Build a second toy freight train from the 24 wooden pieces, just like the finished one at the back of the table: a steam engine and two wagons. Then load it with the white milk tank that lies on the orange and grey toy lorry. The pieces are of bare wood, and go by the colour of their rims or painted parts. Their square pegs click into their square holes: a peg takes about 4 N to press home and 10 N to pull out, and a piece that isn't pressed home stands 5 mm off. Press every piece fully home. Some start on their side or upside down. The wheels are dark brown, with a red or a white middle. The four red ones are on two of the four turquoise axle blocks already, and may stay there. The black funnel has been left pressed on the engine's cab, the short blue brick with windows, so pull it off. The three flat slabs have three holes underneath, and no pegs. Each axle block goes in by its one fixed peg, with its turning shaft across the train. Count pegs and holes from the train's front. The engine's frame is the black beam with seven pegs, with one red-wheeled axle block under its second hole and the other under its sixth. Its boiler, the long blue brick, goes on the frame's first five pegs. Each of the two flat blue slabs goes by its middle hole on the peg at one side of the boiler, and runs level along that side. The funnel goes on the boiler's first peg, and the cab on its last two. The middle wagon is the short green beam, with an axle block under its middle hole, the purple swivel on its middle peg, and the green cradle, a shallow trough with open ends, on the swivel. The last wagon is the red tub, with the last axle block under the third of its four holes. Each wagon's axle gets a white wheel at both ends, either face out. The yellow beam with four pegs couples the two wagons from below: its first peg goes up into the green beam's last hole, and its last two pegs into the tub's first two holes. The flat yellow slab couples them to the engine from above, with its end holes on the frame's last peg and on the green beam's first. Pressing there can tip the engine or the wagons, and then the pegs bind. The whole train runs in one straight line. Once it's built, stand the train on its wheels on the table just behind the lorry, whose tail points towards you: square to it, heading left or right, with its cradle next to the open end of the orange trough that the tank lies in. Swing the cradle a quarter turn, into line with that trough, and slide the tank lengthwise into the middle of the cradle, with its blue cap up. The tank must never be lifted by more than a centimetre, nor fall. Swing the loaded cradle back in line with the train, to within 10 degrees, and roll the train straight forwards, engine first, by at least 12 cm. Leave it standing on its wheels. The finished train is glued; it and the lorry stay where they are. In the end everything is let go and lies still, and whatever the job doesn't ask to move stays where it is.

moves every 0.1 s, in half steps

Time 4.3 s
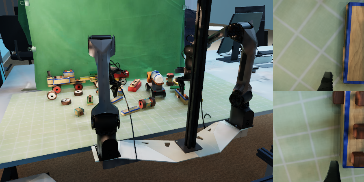C523 R570615520499600501599501517058 L467618523514597522582501442058

L509502496
L509500496
L509500496
L509500496
R500518500 L514518499
R500532500 L518530501
R498540499 L519538504
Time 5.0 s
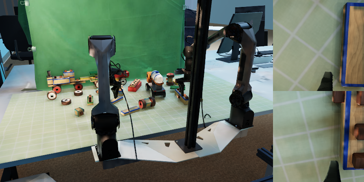C523 R570618520500600500599500516058 L469620523515597520581500442058

R498532499 L515532502
R497526501 L511528504
R499524502 L510526503501500498500
R500524500 L510526503
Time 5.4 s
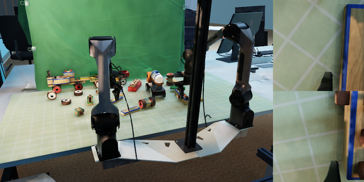C523 R570622520500600500599500517058 L470624524515597520581499442058

R500524500 L510526503
R500520500 L508522502
R500520500 L508520502
R500522500 L508522502
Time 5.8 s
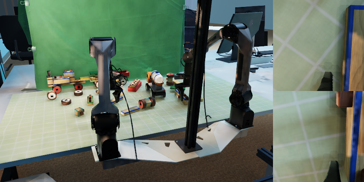C523 R570624520500600500599500516058 L470626524515597521581500442058

R500518500 L509518501
R500512500 L507514500
R501508498 L507510500
R501506498 L505508499
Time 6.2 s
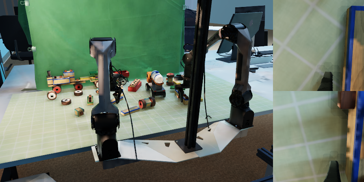C523 R570626520500600500599500516058 L470627525515597520581499442058

R501504498 L505508499
L505508499
L505508499
L506508497
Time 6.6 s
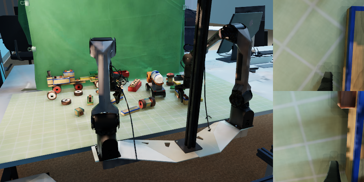C523 R570626520500600500599500516058 L470628525516597521581499442058

L505506499
L503502499
hold
hold
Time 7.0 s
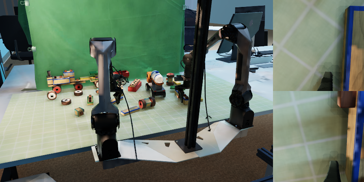C523 R570626520500600500599500517058 L471628524516597520581499441058

R500500500500498500461 L503502499500502500461
R500500500500498500461 L503502499502502501461
R500500500500498500475 L503502499500500500475
R500500500500500500489 L501502498500500500489
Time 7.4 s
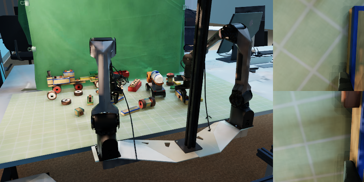C523 R570626520500600500599500517031 L471628525516597521581499441031

R500500500500500500489 L500502500500500500489
R502500501500500500489 L500502500500500500489
L501502498
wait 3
R500476500 L503478499
R498452499 L503454499
R492428491506492506490 L513430498504510505490
R486414485513486514490 L519414499511518509490
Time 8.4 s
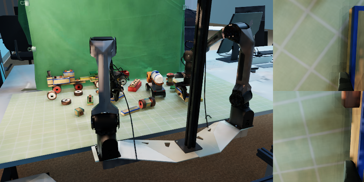C523 R569620519498600502598501518031 L472623525516596521579501439031

R478410474520478521490 L531408499517530515490
R475410464524472526490 L536408498519536518490
R479416453525470528490 L541408494522542522490
R483420450527468530490 L540408491522542522490
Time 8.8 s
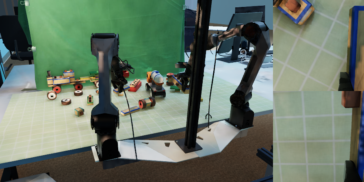C523 R566607513483598513594512533031 L479610524513595529566514426031

R485424450529468531490 L539406488524542523490
R484424451529468533490 L537408484524542523490
R480430456529468533490 L537408480524542523490
R478436459529468533490 L536410477525540524490
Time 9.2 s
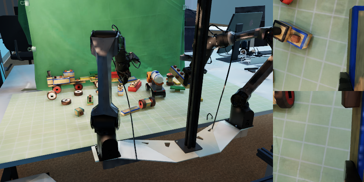C523 R564596504465591521583520551031 L487596522510591539544531416031

R470444464529468533490 L534412473525538524490
R467448469531470534490 L532414470525538524490
R473460482523478525490 L517440475518526517490
R470460485523480525490 L516440472516526516490
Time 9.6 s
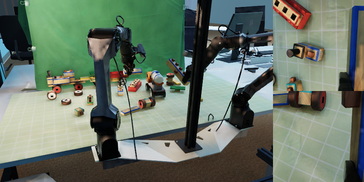C523 R560591499448582526571524566031 L493584519510586549524546414031

R464458482525476528490 L516436468518528520490
R470464485521480524490 L513446473516522516490
R465458484523480527490 L513440470518524517490
R462454482524478530490 L514436464519526518490
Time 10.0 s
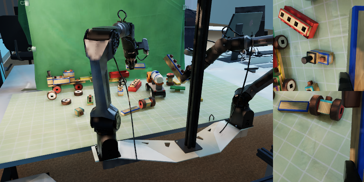C523 R556587495437573527560525576031 L496575515512582556508556417031

R467458485522482526490 L511446469516520516490
R470456485522482526490 L512444468519522518490
R471454483523482527490 L515446467523526520490
R478462490517486522490 L521446464525532524490
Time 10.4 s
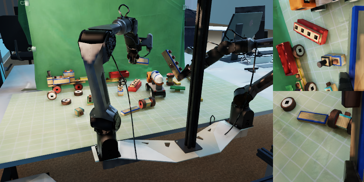C523 R552584492426562526549523584031 L500567510513577563490564424031

R486468496512494516490 L525450466527534525490
R492476502507498511490 L528460472530536524490
R495480504505500507490 L531468479530536524490
R495480504506500506490 L534476481530538524490
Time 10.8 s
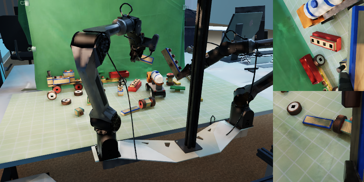C523 R551583491424559526547523585031 L506562505518570569466570437031

R495480504506500506490 L539480481530538524490
R495480504505500507490 L539482481531538523490
R495480504505500507490 L542482480531538523490
R495480504505500507490 L543482479532538521490
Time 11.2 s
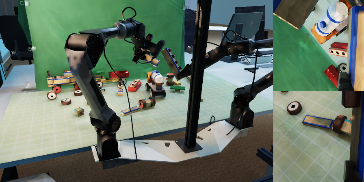C523 R551583491424560526546523586031 L514562501526563573445572457031

R495480504505500507490 L543482474532538521490
R495480504505500507490 L544482472532540521490
R495480504505500507490 L543482470533540519490
R495480504503500506490 L544482468531540518490
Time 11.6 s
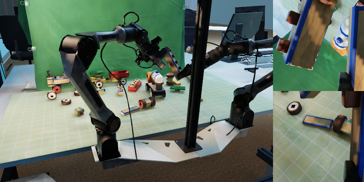C523 R551583491424559526546523586031 L521562496536556575430569482031

R495480504503500506490 L543482465532540516490
R495482504504500505490 L544482461532540516490
R495482504504500505490 L542484460532538516490
R497482505504502505490 L528484472524526510490
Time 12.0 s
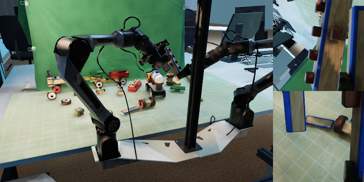C523 R551582491423559525546523586031 L529561489547549573423563507031

R497482505504502505490 L527486481523524509490
R497482505503502506490 L530486485521522508490
R495482504503500506490 L525488489519520507490
R495482504504500505490 L518488501514512504490
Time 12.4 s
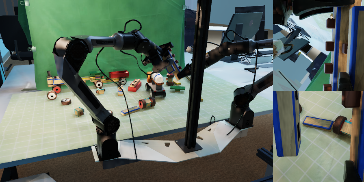C523 R551582491423559526546523586031 L533561487554545571422559522031

R495484504 L511492513509506501490
R495484504 L510492519505502499490
R495484504 L510496522
R495484504 L508494518
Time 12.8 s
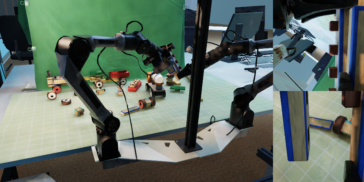C523 R551582491423559526547523585031 L535562488555545571422557525031

R495484504504500505490 L508490518
R495484504504500505490 L509488521
R495484504504500505490 L508486518
R495484504 L505482515505498496490
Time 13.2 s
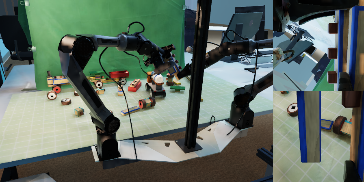C523 R551582491423559526547523585031 L536563490555545570422557525031

R495484504504500505490 L504480509505498496490
R495484504 L502480508
R495484504 L499480509
R495484504 L500482507
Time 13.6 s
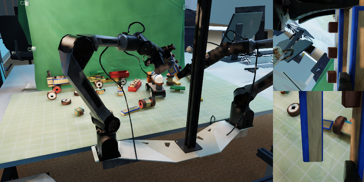C523 R551582491423559526547523585031 L536563490554545571422557524031

R495484504 L500482507
R495486504 L502482508
R496486502 L500482507
R496486502 L500482507
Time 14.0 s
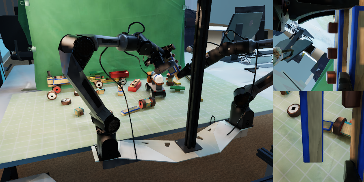C523 R551582491423558526547523585031 L536563491554545571422557524031

R496486502 L502482508
R496486502 L500482507
R496486502 L500482507
R496486502 L500482507
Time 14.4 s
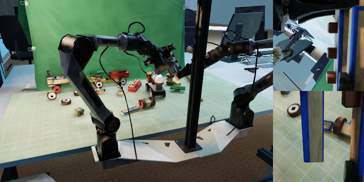C523 R551582491423558526547523585031 L536563491554545571422557524031

R497486505 L500482507
R497486505 L500482507
R496486502 L500482507
R496486502 L500482507
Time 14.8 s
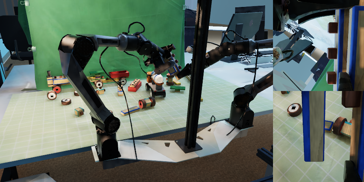C523 R551582491423558526546522586031 L536563491554545571422557524031

R496486502 L500482507
R496486502 L506480510507500495490
R498486503 L510480515511500493490
R497486505 L513482514511500493490
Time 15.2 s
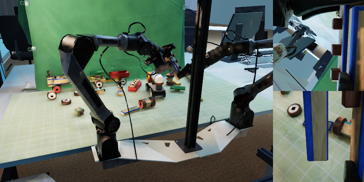C523 R551582491423558526547523586031 L537562492555541572423558526031

R495486504 L508490514507498495490
R496486502 L504498514
R496486502 L501502510
R496486502 L500500507
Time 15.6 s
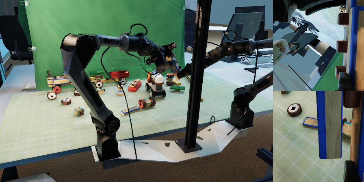C523 R551582491423558526546522586031 L538561493556539573423559527031

R496486502 L500498504
R496486502 L498498503
R496486502 L498498503
R497486505 L498498503
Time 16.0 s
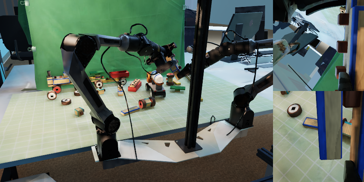C523 R551582491423558526547523585031 L538561493556539573424559527031

R495486504 L498498503
R496486502 L498498503
R496486502
R496486502
R496486502
R496486502
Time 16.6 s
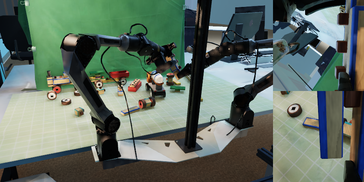C523 R551582491423558526547523586031 L537561493556539573423558527031

R496488502
R498488503
R498488503
R498488503
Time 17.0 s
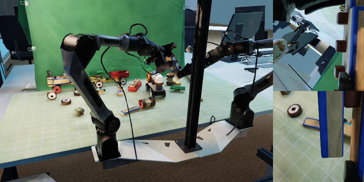C523 R551582491423558526547522586031 L537561493556539573423558527031

R496488502 L501506498498500503490
R496490502 L502512497495502504490
R496490502 L499510497
R496490502 L498508499
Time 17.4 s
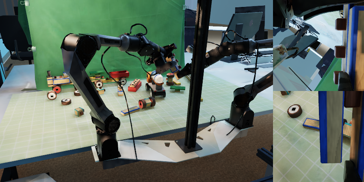C523 R551582491423558527546522586031 L538562493556541572423557528031

R497490501 L497504501
R497490501
R499490502
R498490503
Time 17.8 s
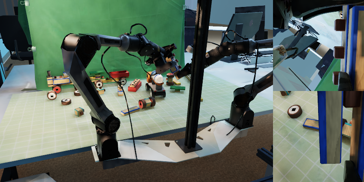C523 R551582491423558527547523586031 L538562493556541572423557528031

R498490503
R497490501
R497490501
R497490501
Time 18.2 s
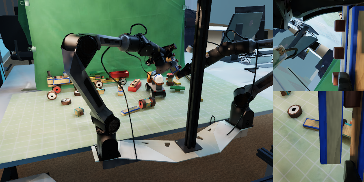C523 R551582491423558527546523586031 L538562493556541572423558527031

R498490503
R498490503
R498490503
R497490501
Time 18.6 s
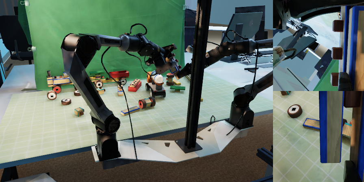C523 R551582491423558527546522586031 L537563493556542572423557527031

R497490501
R496490502
R498490503
R498490503
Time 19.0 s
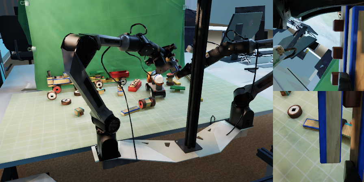C523 R551582491423558527547523586031 L537563493556541572423558527031

R497490501
R497490501 L498498499
R497490501
R498492503
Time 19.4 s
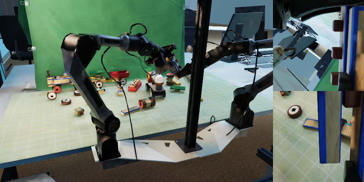C523 R551582491423558527547523585031 L537563493556542572423557527031

R498490503
R499490502
R497490501
R496490502
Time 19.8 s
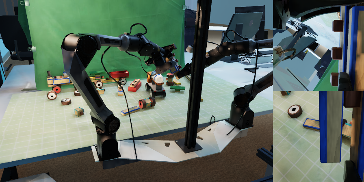C523 R551582491423558527546522586031 L537563493556542572423557526031

R497492501
R498492503
R498492503
R498490503
